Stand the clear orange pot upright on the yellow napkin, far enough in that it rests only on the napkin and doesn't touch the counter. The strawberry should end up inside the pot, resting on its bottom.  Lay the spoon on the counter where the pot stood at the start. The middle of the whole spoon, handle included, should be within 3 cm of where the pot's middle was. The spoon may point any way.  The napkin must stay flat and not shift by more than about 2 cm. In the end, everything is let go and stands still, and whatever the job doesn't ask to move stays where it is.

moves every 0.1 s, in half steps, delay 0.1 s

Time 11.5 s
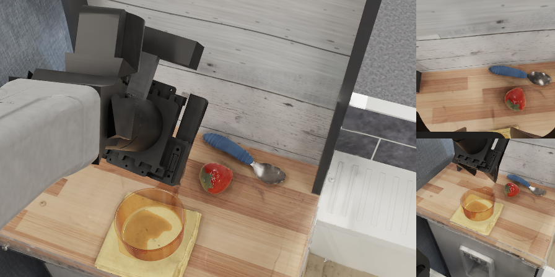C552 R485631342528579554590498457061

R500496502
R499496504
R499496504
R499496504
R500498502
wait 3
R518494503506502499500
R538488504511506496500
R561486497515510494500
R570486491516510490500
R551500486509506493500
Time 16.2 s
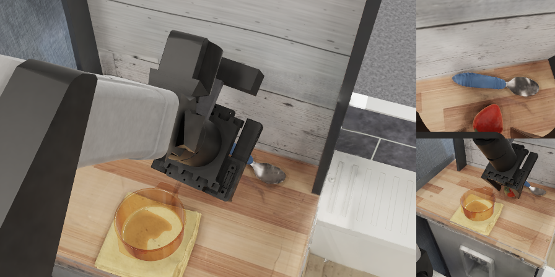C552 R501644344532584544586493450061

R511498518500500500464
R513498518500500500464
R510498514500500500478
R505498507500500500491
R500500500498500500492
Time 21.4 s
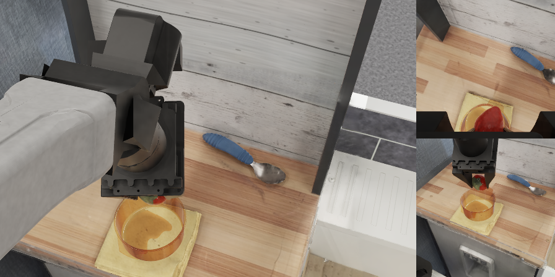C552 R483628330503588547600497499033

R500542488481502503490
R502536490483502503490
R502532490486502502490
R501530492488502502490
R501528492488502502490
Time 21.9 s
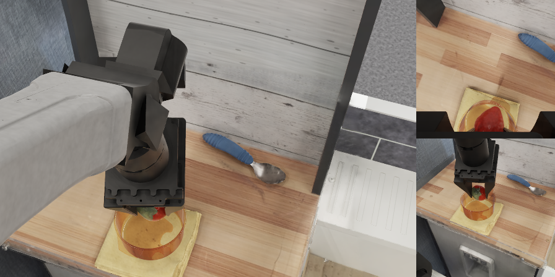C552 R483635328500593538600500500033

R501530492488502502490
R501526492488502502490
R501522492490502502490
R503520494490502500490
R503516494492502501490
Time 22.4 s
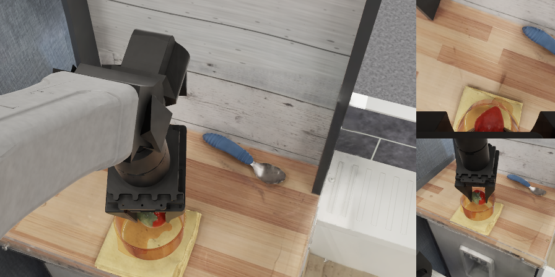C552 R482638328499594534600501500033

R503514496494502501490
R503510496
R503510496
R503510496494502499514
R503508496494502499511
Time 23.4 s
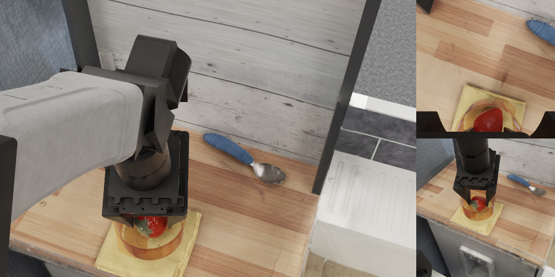C552 R482640327499595531600502499042

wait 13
R498482500506500499500
R498468498513500496500
R497438506527496494500
R496414510540490492500
R519424523537468484491
R539450532528448476491
R558480543521432471495
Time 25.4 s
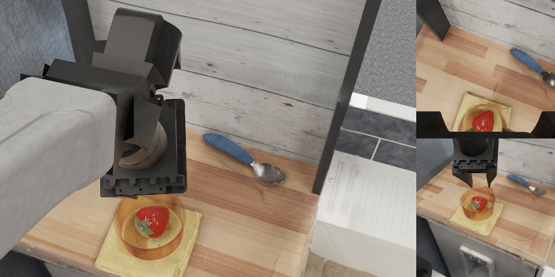C552 R485628330504588548600493504033

R565482561525422468505
R567482573532416466500
R565480579538410465500
R569484578540410464500
R571486578542410462500
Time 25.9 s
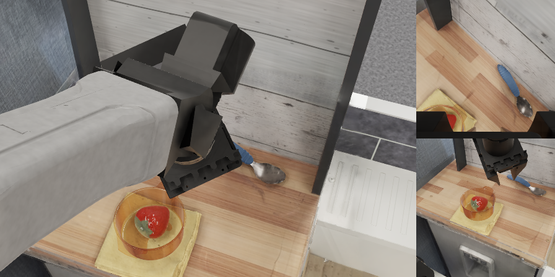C552 R500628336497583556589476540034

R561492574540420466500
R552494571539428468500
R527496559532440475500
R511498548527452480500
R498492536522466487500
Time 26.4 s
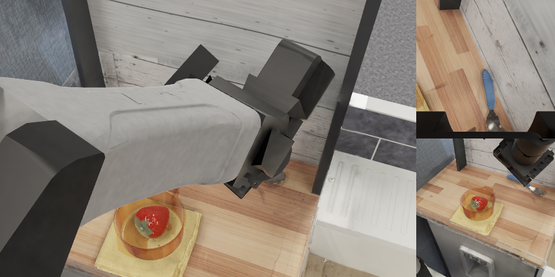C552 R512632344486575565564457564034

R496486528518476491500
R497484522515484494500
R498488516512488498500
R498488516510492498500
R498488514510492500500
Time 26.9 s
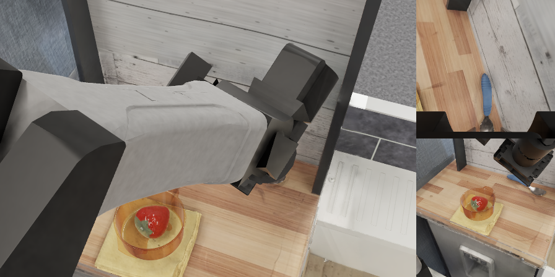C552 R512632346483573566556452567034

R498490512508494499500
R497494508506496499500
R499496504
hold
hold
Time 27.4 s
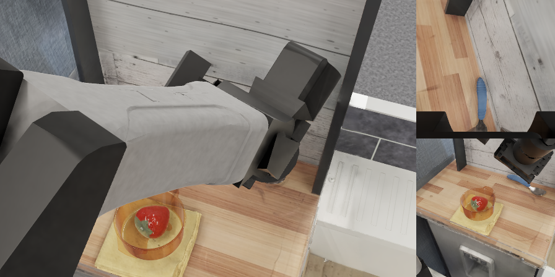C552 R512631348481570569553448567034

R498504498
R498504498
R498504498
R499504496
R499504496
R499504496
R499504496
R497504495
R499504496
R499504496
R499504496
R499504496
R499504496
R499504496
R493516521493500505500
R492524541489500506500
R495524544489502506500
R499518548491502505500
R505510545493506503500
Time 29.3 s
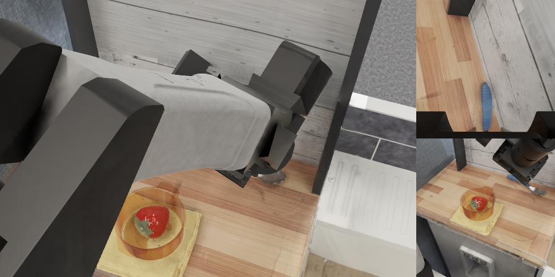C552 R510636351477572565555454570034

R508504540494506501500
R507508531494504499500
R508508526496504499500
R509512520494504499500
R509512518496504499500
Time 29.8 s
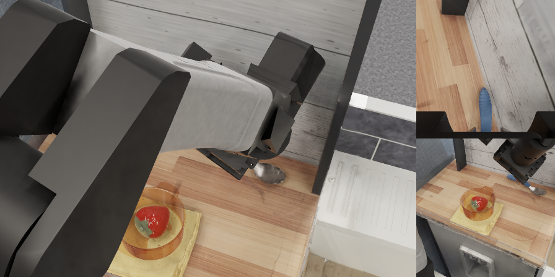C552 R509640355476574562557459571034

R509506518496502499500
R509504518
R509506518498502498500
R508506515
R508504515498502498500
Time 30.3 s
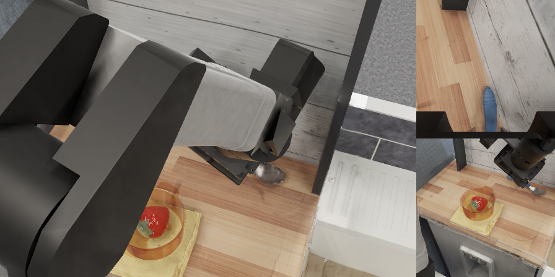C552 R509643355475576560558462572034

R507500517
R507498517
R509496518
R509496518
R509496518
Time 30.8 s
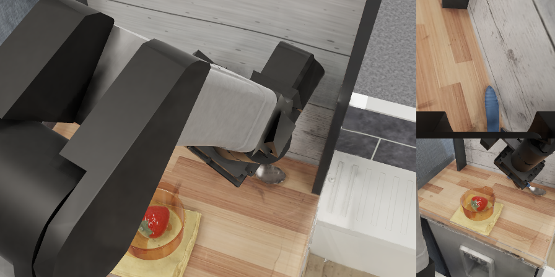C552 R509644354474576559558463572034

R508494515
R506492513
R505494507
R502498502
hold
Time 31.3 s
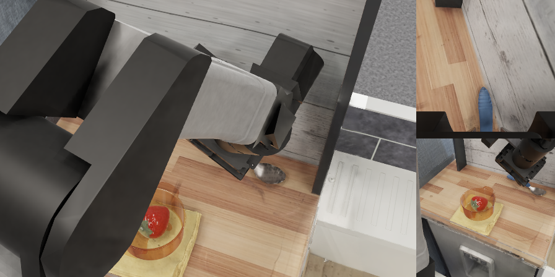C552 R510643357476576560558462572034

R500504500500500502491
R502508502500500502491
R503510505
R505510507
R507508509
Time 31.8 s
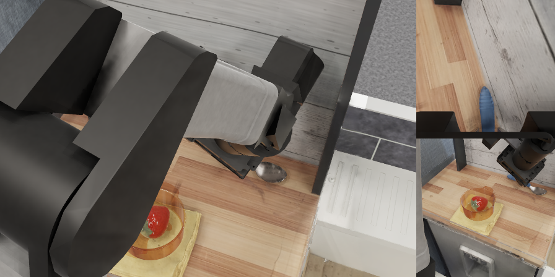C552 R510645357476577559558463572026

R507506509
R502506502500500500500
R497508493497500504500
R488508484493500505500
R480510475491498509500
R480510475489500508500
R475510468486500510500
R470510461484500512500
R466510456484500514500
R465510454481498515500
R461512451481498515500
R460512447479500517500
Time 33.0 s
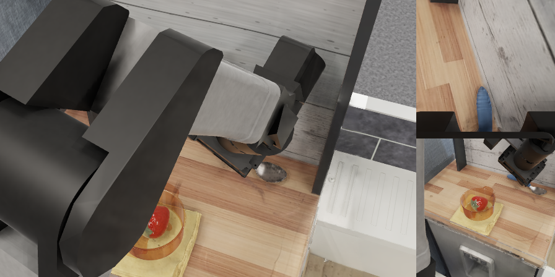C552 R511645358476577559559463572025

R460512447479500517492
R460514447479498517492
R461514451481498515480
R463514454484498514483
R465514454484498514485
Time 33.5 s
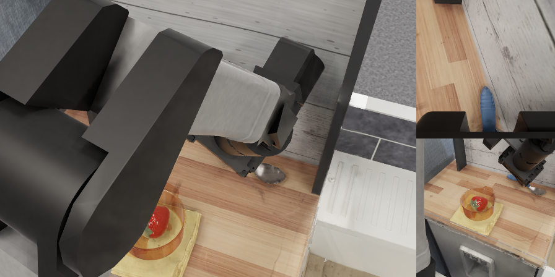C552 R510646357475578558559465573015

R465514454484498514486
R465514454484498514486
R465514454484498514490
R465514454484498514490
R466514456486498512490
R470514461486500512490
R476512472488500510490
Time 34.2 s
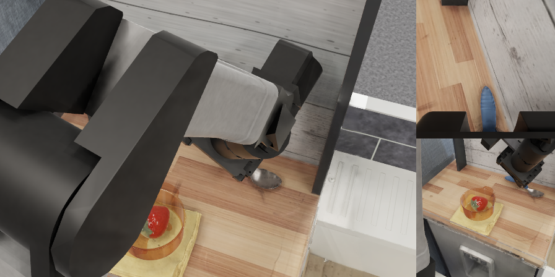C552 R508646354473579556560468574014

R483512481493500509490
R488512486493500507490
R490512488495500505490
R490512488495500505490
R489510490495500505490
R497492493500502498490
R503472496507502493490
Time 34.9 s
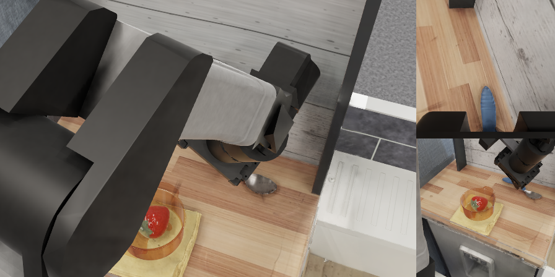C552 R507646352472579554560471574014

R514450478509520491490
R529430468514536488490
R554420454519552483490
R577416449523562479490
R594426444526568478490
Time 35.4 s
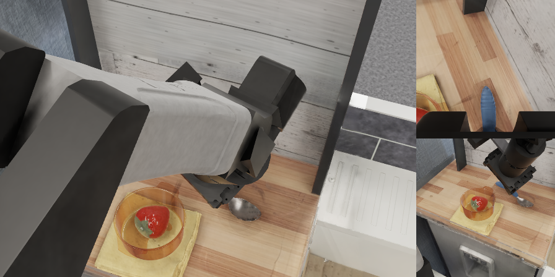C552 R502641340476580555571476566014

R599432447528570474490
R597440463529562470490
R595444474529556468490
R580460496525542471490
R566474508522534475490
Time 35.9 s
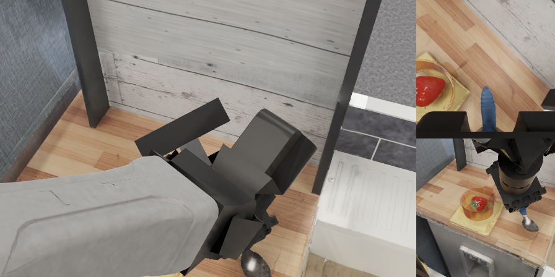C552 R508638323500580561589473535014

R559470523520522477490
R560460532520514475490
R565448540523510471490
R565446540523508471490
R561448540520506473490
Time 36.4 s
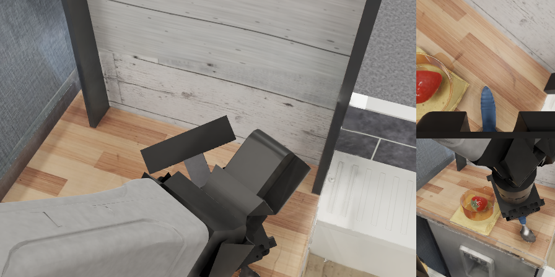C552 R509641320505580560593474527014

R559448538520506473490
R555450537520506475490
R551452534520504477490
R542458531517502480490
R530466527512500486490
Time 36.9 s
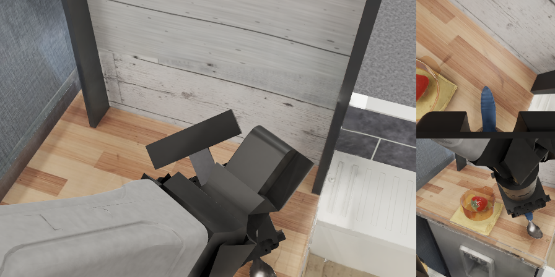C552 R513639322512577563591467524014

R519476521510500489490
R510486512505500495490
R501498504
R496504499
R496504499
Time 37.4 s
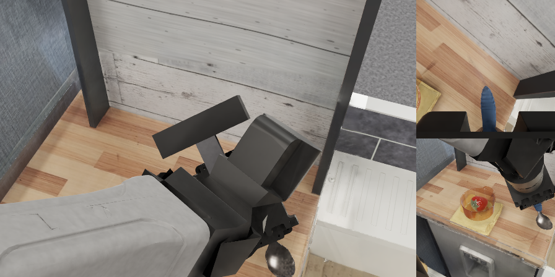C552 R516635325517573567589460521014

R496504499
R496504497
R498504498
R496504497
R498504498
R496504497
R498504498
R496504497
R498504498
R498504498
R491518493495498505490
R485530490491498509490
R482538487488500510490
R482540485488500510490
R480540483488500510490
R478538484490498511490
R476542482488498512490
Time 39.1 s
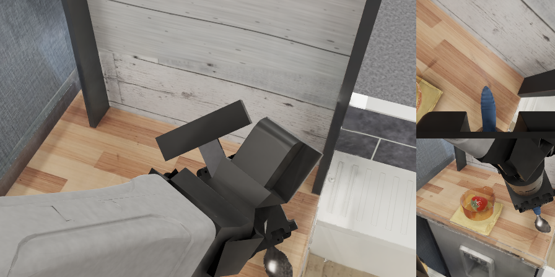C552 R516637324515575565590463521014

R475542482488498512490
R476540482488498510490
R475538482488498510490
R475540480488498510490
R475538482490498511490
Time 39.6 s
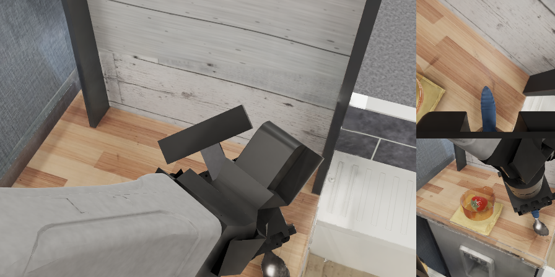C552 R516640324514576563591465522014

R475534482490498511490
R476532482491498509490
R476530482491498509490
R476530482491498509517
R476530482491498509517
R476530482493498509516
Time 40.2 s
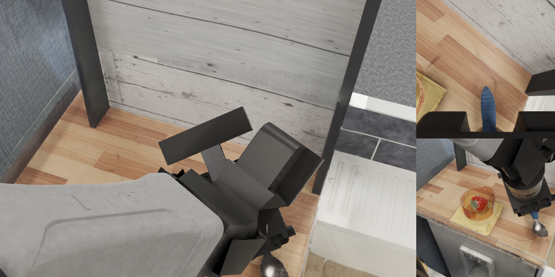C552 R515641324513577562591467523023

R480524485493498507500
R488516488495500505500
R495506495
hold
hold
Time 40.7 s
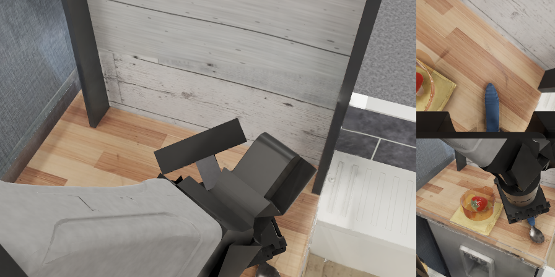C552 R513644321510580559592471524031

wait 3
R496468497509500491500
R491440493519500485500
R491400495526500476500
R494372501531500472500
R505380509526500478540
R510400512516500486540
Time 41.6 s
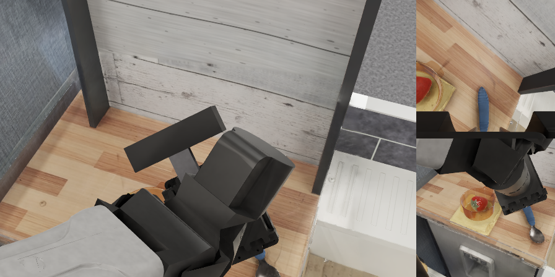C552 R511630320519570569588457520037

R512436512507500495529
R513452510507500497508
R509468507
R505474505
R507472507505500497500
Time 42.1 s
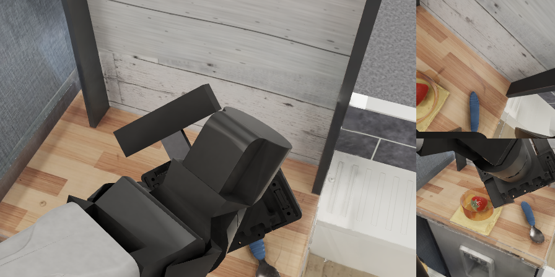C552 R511624321520567571587454519074

R509470509507500495500
R509470509507500495500
R507476507507500497500
R503484505
R502492502
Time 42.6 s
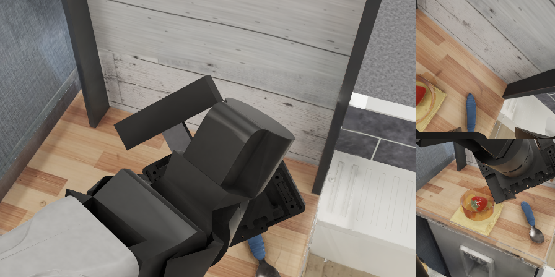C552 R512621322521566572586453518074

hold
hold
hold
hold
hold
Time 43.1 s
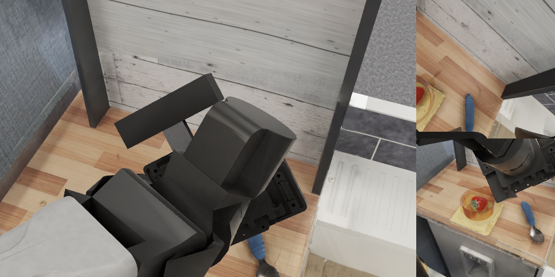C552 R512621322521565573586453517074

hold
hold
hold
hold
hold
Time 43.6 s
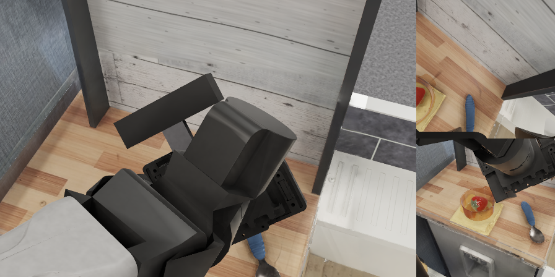C552 R512621322521565573586453517074

hold
hold
hold
hold
hold
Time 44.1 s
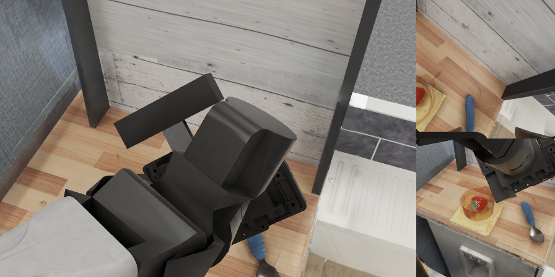C552 R512621322521565573586453517074

done
